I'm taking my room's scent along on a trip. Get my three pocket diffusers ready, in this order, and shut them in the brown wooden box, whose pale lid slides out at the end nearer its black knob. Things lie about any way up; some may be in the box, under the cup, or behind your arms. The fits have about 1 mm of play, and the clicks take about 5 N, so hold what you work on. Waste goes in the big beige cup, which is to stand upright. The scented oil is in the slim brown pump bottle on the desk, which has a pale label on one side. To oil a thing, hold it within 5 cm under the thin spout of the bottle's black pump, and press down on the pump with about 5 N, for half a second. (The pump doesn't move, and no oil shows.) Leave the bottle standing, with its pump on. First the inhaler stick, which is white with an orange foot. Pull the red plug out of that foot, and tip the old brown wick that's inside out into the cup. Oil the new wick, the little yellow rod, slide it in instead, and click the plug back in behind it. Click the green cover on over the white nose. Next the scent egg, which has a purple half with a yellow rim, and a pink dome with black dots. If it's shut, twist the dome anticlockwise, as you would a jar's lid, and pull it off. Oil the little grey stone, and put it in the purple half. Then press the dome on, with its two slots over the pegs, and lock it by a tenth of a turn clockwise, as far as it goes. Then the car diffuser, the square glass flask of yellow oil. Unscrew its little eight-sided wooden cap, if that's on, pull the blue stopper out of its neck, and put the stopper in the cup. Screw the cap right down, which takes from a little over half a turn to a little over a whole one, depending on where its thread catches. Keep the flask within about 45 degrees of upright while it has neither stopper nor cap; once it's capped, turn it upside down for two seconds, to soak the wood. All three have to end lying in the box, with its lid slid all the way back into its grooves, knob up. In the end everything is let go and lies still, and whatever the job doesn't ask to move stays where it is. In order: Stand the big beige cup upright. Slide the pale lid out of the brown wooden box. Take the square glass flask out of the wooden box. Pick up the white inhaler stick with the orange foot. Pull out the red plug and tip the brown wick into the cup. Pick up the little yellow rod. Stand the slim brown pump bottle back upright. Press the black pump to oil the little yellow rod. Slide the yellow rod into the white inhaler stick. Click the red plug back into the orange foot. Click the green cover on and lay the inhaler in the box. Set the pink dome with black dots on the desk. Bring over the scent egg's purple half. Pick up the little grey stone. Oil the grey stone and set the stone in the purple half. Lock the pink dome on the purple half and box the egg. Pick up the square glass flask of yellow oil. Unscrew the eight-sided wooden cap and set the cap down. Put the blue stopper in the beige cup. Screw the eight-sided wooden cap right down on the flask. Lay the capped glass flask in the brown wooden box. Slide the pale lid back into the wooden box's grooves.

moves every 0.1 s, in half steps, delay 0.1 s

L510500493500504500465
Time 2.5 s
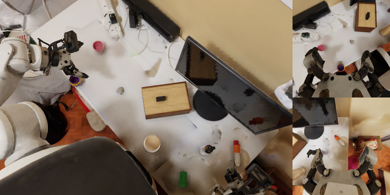C574 R581715245556560557569503428121e492707160 L436709351577561520524502403120e354671267

L520502486501508501465
L527502482501512501476e483474522
L529500484501512501493e475464529
L523504481500510506500
L525504479498510504500
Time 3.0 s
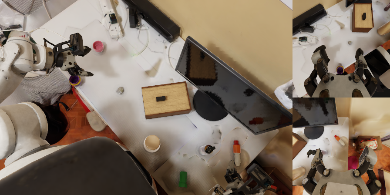C574 R581715245556560557569503428121e492707160 L441709348577562515517503402086e352667271

L526502481500512503500
L527502482501512501500e485470531
L527500482501512501500e484462535
L523506478498512504500
L525504479500510503500
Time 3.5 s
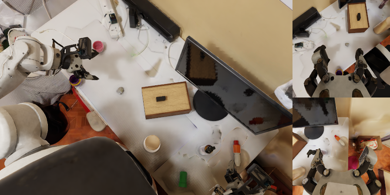C574 R581715245556560557569503428121e492707160 L447710344577563508508503400086e349662278

L524502482501510501500
L526500484501510501500e492474535
L527500485501510501500e492468541
L525506479501512504500
L525504479500512503500
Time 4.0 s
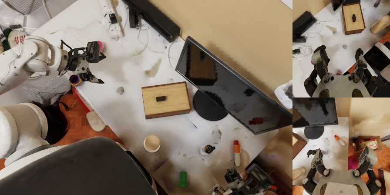C574 R581715245556560557569503428121e492707160 L453710340577564502500504400086e348658285

L526502481500512503500
L527500482501512501500e503482538
L529500481501510501500e502480540
L523504481500510503500
L523504481500510503500
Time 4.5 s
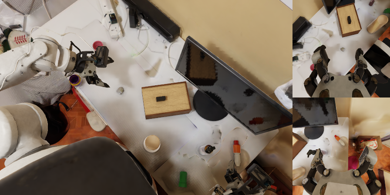C574 R581715245556560557569503428121e492707160 L460711336575566496491504401086e349655292

L524502482500512503500
L526500481501512501500
L526502481501510501500
L526502481501510501500e510486537
L526502481501512501500e513484540
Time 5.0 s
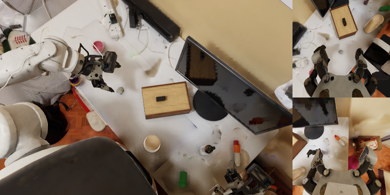C574 R581715245556560557569503428121e492707160 L465711331574567490482504402086e351654300

L525504479500512503500
L520502483500510503500
L520504483501510501500
L519506482501510501500
L519508479501510501500
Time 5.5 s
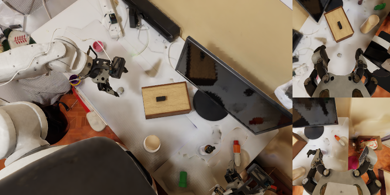C574 R581715245556560557569503428121e492707160 L471712326571568483473504404086e354651308

L520506481501510501500
L520506478500510503500
L520506478501512501500
L520508478501512501500
L514506486501508501500
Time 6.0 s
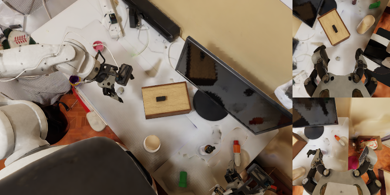C574 R581715245556560557569503428121e492707160 L476714321568570477464504407086e359649316

L512506486501508501500
L513508482501508501500
L513512476501510501500
L515512475500510503500
L513512476501510504500
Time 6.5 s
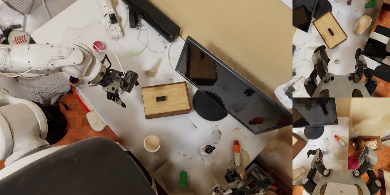C574 R581715245556560557569503428121e492707160 L479716315565570472457504410086e364644323

L512510478503510503500
L513510476501512501500
L510508479501510501500
L503514486504510504500e580412546
L503516477501510504500
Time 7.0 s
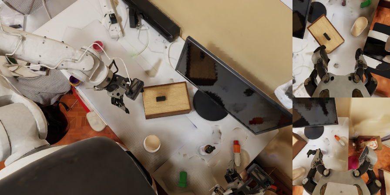C574 R581715245556560557569503428121e492707160 L483718310562571468450505414086e377629334

L502520473500510506500
L505518473500510503500
L508516473500510503500
L508516473500510503500
L509514475501510501500
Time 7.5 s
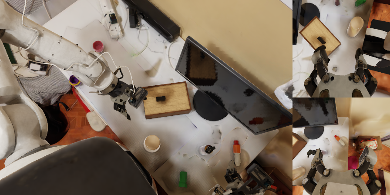C574 R581715245556560557569503428121e492707160 L484722303558573463443504418086e392620340

L508514476501510501500
L508514476500510503500
L509514475500510503500
L509514475501510501500
L509514475501510501500
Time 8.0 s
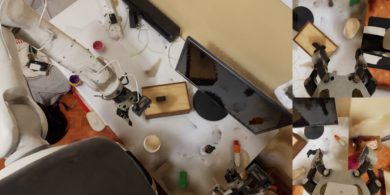C574 R581715245556560557569503428121e492707160 L487725297553574459436503423086e403619343

L509514475500510503500
L510514473500510503500
L510514473501508501500
L509514475501508501500
L505508485
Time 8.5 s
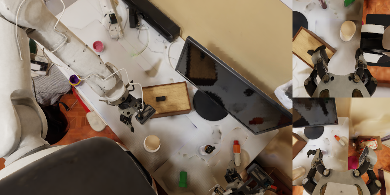C574 R581715245556560557569503428121e492707160 L489728291548575455430503429086e413619344

L505508487499506501500
L506508486500506500500
L507510482501506501500
L506508483501506501500
L506508486501506501500
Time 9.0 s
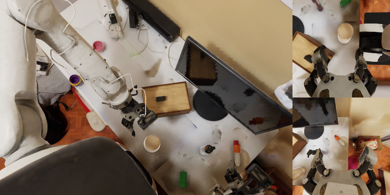C574 R581715245556560557569503428121e492707160 L490730287545576453426502432086e419620344

L505508487501506501500
L506508489
L504506490499504501500
L504506490
L504506490500504500500
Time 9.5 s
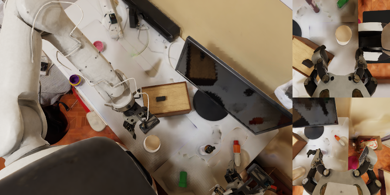C574 R581715245556560557569503428121e492707160 L491732284543576451424501435086e424621344

L504504490
L504504493e526492495
L503504492500504500500e530492494
L502506493
L506504494501504501500
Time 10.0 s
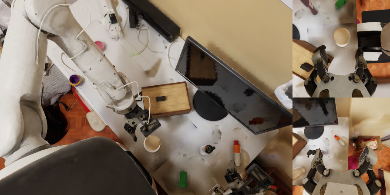C574 R581715245556560557569503428121e492707160 L492733282541576450422501438086e428621343

L504504493
L503504492501504501500
L503506492
L504504493
L502504496e517494495
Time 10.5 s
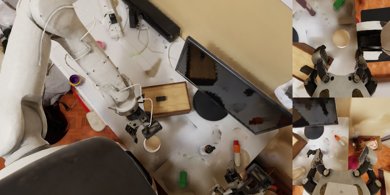C574 R581715245556560557569503428121e492707160 L493734280539577450420501440086e431621342

Le514492495
hold
L501500504
L503498503
hold
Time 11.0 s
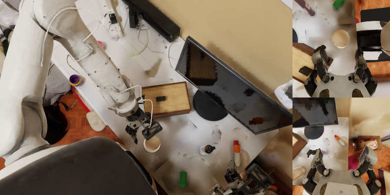C574 R581715245556560557569503428121e492707160 L493734279539577449420501440086e433620341

hold
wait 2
L506508494
L509516489
L504514490
L504512490
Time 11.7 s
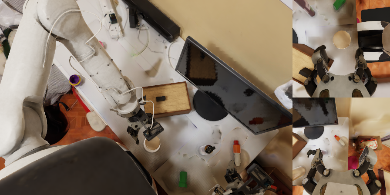C574 R581715245556560557569503428121e492707160 L494735279539577450420501440086e435621341

L507514490e530504491
L507516487e534502489
L503516492
L503512494
L502510493
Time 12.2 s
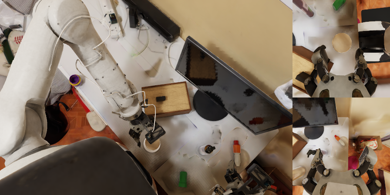C574 R581715245556560557569503428121e492707160 L496739277539577450420501440086e441622339

L504510490e524500491
L504510490e529498486
L502512496
L504510499
L503510494
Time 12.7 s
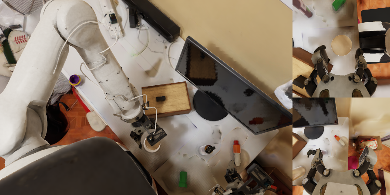C574 R581715245556560557569503428121e492707160 L497741275539577450420501440086e445623337

L500506494
L502504496e521494488
L503506494e527494485
L503510497
L503510497
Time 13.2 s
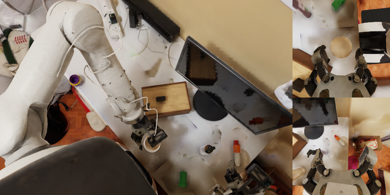C574 R581715245556560557569503428121e492707160 L497742274539577450420501440086e449623335

L503510494
L503508492
L503508494e523498486
L502506496500502500460e520496486
L499504501503502500460
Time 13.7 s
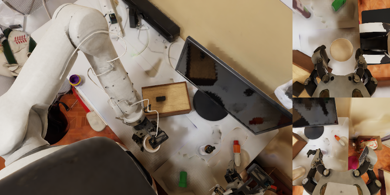C574 R581715245556560557569503428121e492707160 L498744272539577449420501440080e452624334

L500500503500500500460
L499500501500500500460
L500500500500500500460
L500500500500500500460
hold
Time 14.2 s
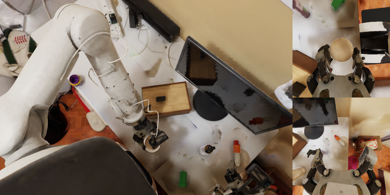C574 R581715245556560557569503428121e492707160 L498744272539577449420501440067e453623333

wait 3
L500488500
L500476500
L500470500
L500478500
L499476501
L497472500
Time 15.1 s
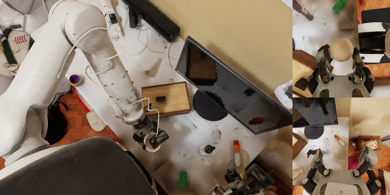C574 R581715245556560557569503428121e492707160 L499739273539577450420501440067e451619333

L500470500e493470496
L500470500e493470496
L499468499
L499468499
L499474501
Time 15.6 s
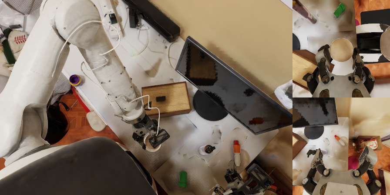C574 R581715245556560557569503428121e492707160 L499732273539577449420501440067e449613333

L499474501
L499472501
L501470501
L501470501497498500490
L500468500e473484506
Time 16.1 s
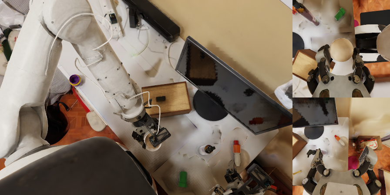C574 R581715245556560557569503428121e492707160 L499725273539577449420501440067e445607333

L500468500
L501476499
R499500501 L504478502496496498490
R497498503 L504474504493494501490
R496498501501498499500 L506470506492494500490
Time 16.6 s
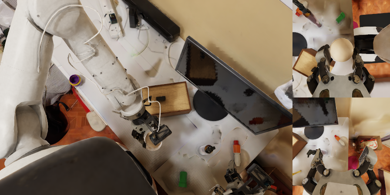C574 R581715245556560557569503428121e492707160 L499719273540576448421499438067e440604334

R496498501 L507470507492492500490
R496500501501498499500 L504472507493492501490
R493496504503498494474 L508472509490492501490
R489494505504496493474 L508474511487490501490
R484496507503494494482 L512474516484488501490e466508513
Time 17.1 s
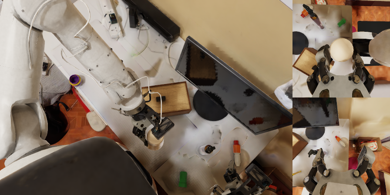C574 R580714246557557559570503429106e490707159 L500712275542572445426493434067e434602335

R484496507503496494500 L514474517484486501490e466510513
R489496505503498494500 L511482512492490500490
R484496507504494493500 L508482509492492500490
R479494509506492492500 L511478512486490500490
R474494511507492490500 L514474517484486501490
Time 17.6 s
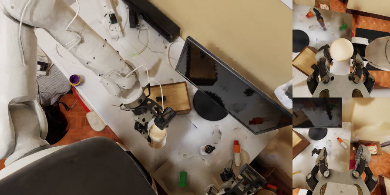C574 R576713248558551563573501432096e487706156 L503706278547566441432484428067e428603337

R473492512507492490500 L512476519484486501490
R481498507504494493500 L508484511492492500490
R481496507504494493500 L508486511492492500490
R477492511506494489500 L510480510487490501490
R471492514507492487500 L511476514487488501490
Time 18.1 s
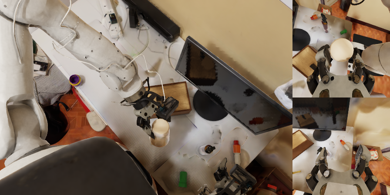C574 R572710251558542569577498436096e482705152 L505701280552560439439475425067e424603338

R470494512506490489500 L511476514487488501490
R476496509506492492500 L510480513489490500490
R476494509507492490500 L508482514489490500490
R473492512507492487500 L511478514487488501490
R471494514506490489500 L512476516487488501490
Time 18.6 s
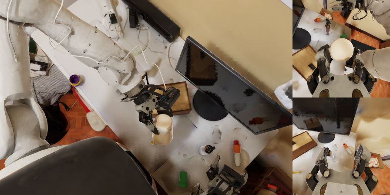C574 R566708254557531576581494442096e478703148 L507696283557553437446466423067e419604339

R471494514506490489500 L511478514487490501490e477510505
R477494508506492489500 L508482514489490500490e479512507
R474498511506492492500 L510480513489490500490
R474498511507492490500 L508480511487490501490
R471496514506492489500 L511478514487488501490
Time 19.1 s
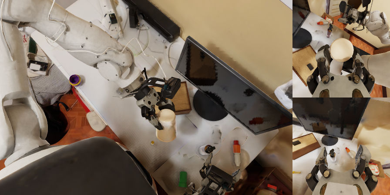C574 R560705257554520582584489447096e475701144 L510691286562547437454457422067e415605340

R473498512506492489500 L511478514486488503490
R476496512507492490500 L508480511487490501490
R476498509506492492500 L507482513489490500490
R474496511506492489500 L508480514487490501490
R473496512506490489500 L510476513487490501490
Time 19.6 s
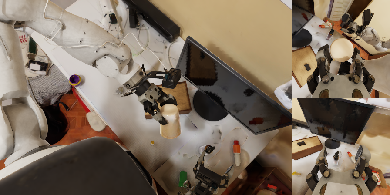C574 R554702260550508586586484452096e474699141 L512685289568540438462448424067e412606340

R471496514506490489500 L511476514487488501490
R477496511506492489500 L508480511489490500490
R476498509507492490500 L507482510489492500490
R474496511507492490500 L507480510487490501490
R473496512506492489500 L508478511487488501490
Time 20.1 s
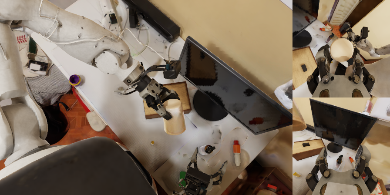C574 R547699263543497590588478457096e475698140 L515680292573534441469439427067e409606340

R474494514506492489500 L508478511487490501490
R479496512504494490500 L507482510489492503490
R479494512507492490500 L503490506493496501490e487508501
R476492512509492489500 L500496503e489510503
R476494512507492487500
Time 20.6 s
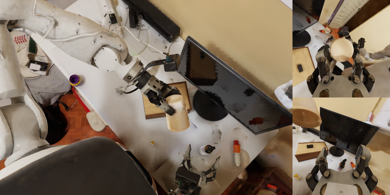C574 R541697266536488592588472462096e476698140 L516676295576530443475432431067e407607340

R474494514507492487500
R479494512506492489500
R477494511506492489500
R477492511507492487500
R474492514507492487500
